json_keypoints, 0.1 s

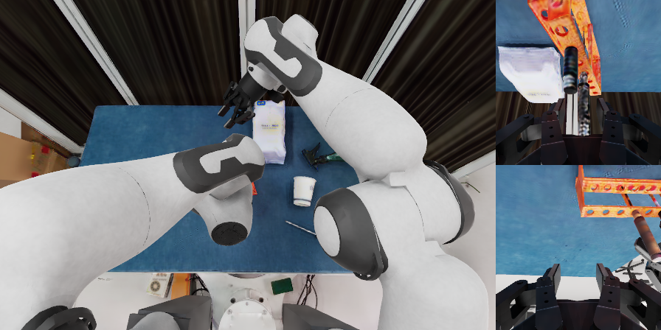R 618 112 193, -40 59 -70, -88 -46 11, 43. L 503 69 146, 76 5 -65, -7 100 -1, 38. Camera 183 15 879, 38 3 -92, 8 -100 0
{"right": {"points": [665.3, 41.0, 277.4, 645.3, 126.2, 189.5, 590.2, 97.4, 196.3]}, "left": {"points": [411.6, 63.1, 224.4, 500.5, 98.1, 146.2, 504.8, 40.3, 146.7]}}

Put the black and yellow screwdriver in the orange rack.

{"right": {"points": [685.3, 18.1, 333.1, 665.2, 106.0, 247.9, 608.8, 95.5, 273.6]}, "left": {"points": [387.0, 64.4, 261.4, 475.4, 100.3, 183.0, 480.1, 42.1, 183.3]}}
